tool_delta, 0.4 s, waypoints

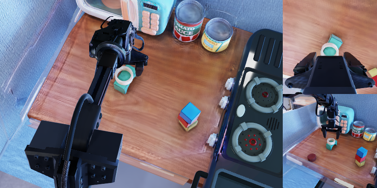R -38 705 327, -1 100 0, 100 1 -3, 56. Camera 781, 0 94 35, 100 0 0

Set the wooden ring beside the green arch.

R500500526500501500500
